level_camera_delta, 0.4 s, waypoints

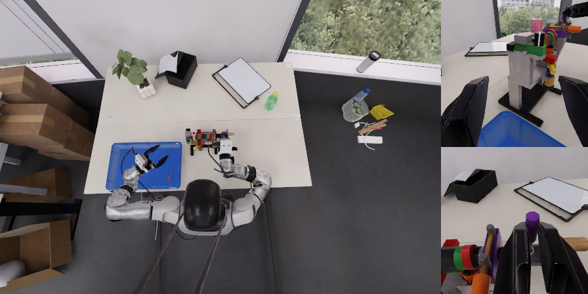R 26 830 322, -4 19 98, 100 5 3, 9. L -255 855 245, 74 6 67, 67 2 -74, 59. Camera 1053, 1 95 30, 100 -1 0

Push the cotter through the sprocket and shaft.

R500505501500500500491 L501500500500501500501
